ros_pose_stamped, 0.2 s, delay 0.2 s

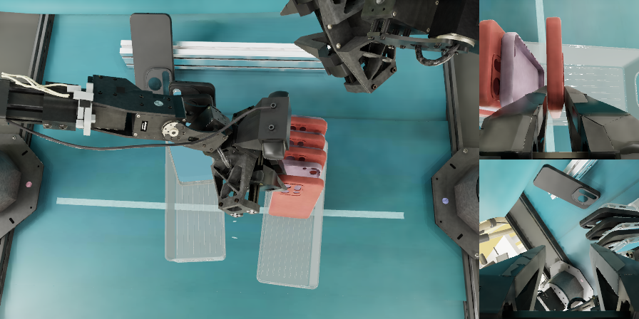R 130 -83 365, 46 48 -75, -56 -50 -66, 34. L -8 -75 167, -20 -68 -71, -98 9 19, 10. Camera -158 -31 790, 28 3 -96, 4 -100 -2
right_pose: {position: {x: 0.1301, y: -0.0828, z: 0.3645}, orientation: {x: -0.857, y: 0.373, z: -0.124, w: 0.334}}
right_gripper: {position: 0.0338}
left_pose: {position: {x: -0.0077, y: -0.0745, z: 0.1672}, orientation: {x: 0.649, y: -0.657, z: 0.187, w: 0.335}}
left_gripper: {position: 0.0104}

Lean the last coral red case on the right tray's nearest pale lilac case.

right_pose: {position: {x: 0.1304, y: -0.0781, z: 0.3733}, orientation: {x: -0.854, y: 0.365, z: -0.127, w: 0.347}}
left_pose: {position: {x: -0.0006, y: -0.0740, z: 0.1599}, orientation: {x: 0.649, y: -0.658, z: 0.186, w: 0.334}}
left_gripper: {position: 0.0000}
